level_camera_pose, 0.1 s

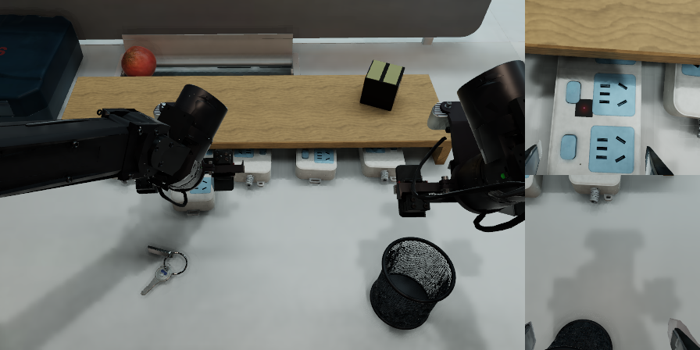R 232 456 334, 0 89 45, 100 0 1, 87. L -114 549 447, -4 83 55, 100 1 6, 69. Camera 607, 0 77 64, 100 0 0
R558614334500589545600500501087 L471637362496583555600501506069

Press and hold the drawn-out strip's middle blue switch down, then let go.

R558614334500589545600500501088 L468637368496583555600502505026
